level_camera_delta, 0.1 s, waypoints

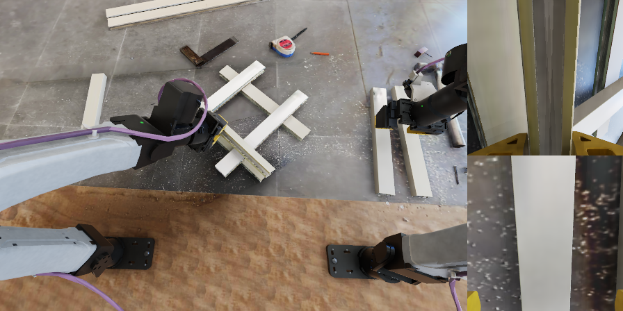R 427 506 261, 2 99 13, 99 0 -17, 71. L -46 497 254, 49 75 44, 53 -66 53, 18. Camera 573, -1 94 34, 100 2 0

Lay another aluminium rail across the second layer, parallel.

R500502497498501500501 L502494513505498497482
